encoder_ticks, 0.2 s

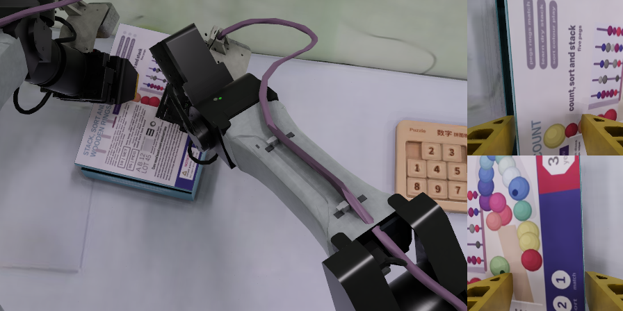R joints 40 119 91 -33 5 51, 397 88 79, 43 24 -87, -13 -94 -32, 51. L joints 6 109 82 -48 23 8, 412 209 89, 27 -36 -89, -13 -93 34, 48. Camera 56 -2 817, 35 4 -94, 11 -99 0
2508,3404,3084,1675,2111,2627,51,2118,3291,2977,1504,2307,2134,48

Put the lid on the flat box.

2503,3430,3125,1691,2064,2605,52,2101,3336,3020,1476,2326,2117,48
